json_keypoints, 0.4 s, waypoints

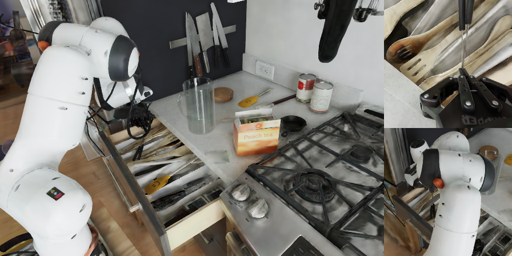R 471 444 -73, 15 -5 -99, -60 79 -13, 3. Camera 37 -485 590, 50 66 -56, 76 -65 -9
{"arm": {"points": [453.3, 450.4, 45.5, 478.2, 434.7, -71.4, 464.2, 453.3, -74.5]}}

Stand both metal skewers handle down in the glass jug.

{"arm": {"points": [428.9, 435.6, 216.2, 463.3, 419.0, 102.0, 454.2, 436.4, 98.5]}}
